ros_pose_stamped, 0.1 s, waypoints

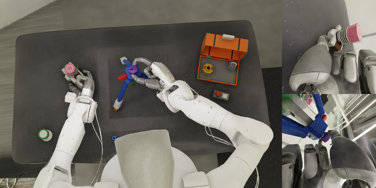R 500 14 241, 21 95 -23, -98 20 -9, 34, tips -50 -76 196, -46 -117 195, -23 -77 97, -4 -81 91, 15 -88 82. L 561 287 27, 72 62 -32, 66 -75 2, 77, tips -55 55 200, -54 146 199, -21 75 100, -1 76 94, 18 83 84. Camera 75 26 1538, 24 -2 -97, -10 -100 0
right_pose: {position: {x: 0.5004, y: 0.0135, z: 0.2408}, orientation: {x: -0.518, y: 0.590, z: 0.365, w: 0.501}}
right_gripper: {position: 0.0339}
right_thumb: {thumb_x: -0.0495, thumb_y: -0.0761, thumb_z: 0.1964}
right_index: {index_x: -0.0459, index_y: -0.1168, index_z: 0.1955}
right_middle: {middle_x: -0.0231, middle_y: -0.0775, middle_z: 0.0969}
right_ring: {ring_x: -0.0036, ring_y: -0.0806, ring_z: 0.0908}
right_little: {little_x: 0.0154, little_y: -0.0876, little_z: 0.0819}
left_pose: {position: {x: 0.5615, y: 0.2868, z: 0.0273}, orientation: {x: -0.758, y: -0.292, z: -0.549, w: 0.196}}
left_gripper: {position: 0.0766}
left_thumb: {thumb_x: -0.0549, thumb_y: 0.0553, thumb_z: 0.2000}
left_index: {index_x: -0.0539, index_y: 0.1463, index_z: 0.1988}
left_middle: {middle_x: -0.0205, middle_y: 0.0753, middle_z: 0.1005}
left_ring: {ring_x: -0.0010, ring_y: 0.0760, ring_z: 0.0944}
left_little: {little_x: 0.0182, little_y: 0.0828, little_z: 0.0844}

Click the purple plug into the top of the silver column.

right_pose: {position: {x: 0.5003, y: 0.0125, z: 0.2361}, orientation: {x: -0.512, y: 0.598, z: 0.366, w: 0.496}}
right_gripper: {position: 0.0513}
right_thumb: {thumb_x: -0.0526, thumb_y: -0.0687, thumb_z: 0.1982}
right_index: {index_x: -0.0487, index_y: -0.1242, index_z: 0.1970}
left_pose: {position: {x: 0.5615, y: 0.2863, z: 0.0277}, orientation: {x: -0.758, y: -0.294, z: -0.547, w: 0.201}}
left_gripper: {position: 0.0431}
left_thumb: {thumb_x: -0.0511, thumb_y: 0.0641, thumb_z: 0.2000}
left_index: {index_x: -0.0500, index_y: 0.1365, index_z: 0.1995}
left_middle: {middle_x: -0.0206, middle_y: 0.0753, middle_z: 0.1004}
left_ring: {ring_x: -0.0010, ring_y: 0.0761, ring_z: 0.0943}
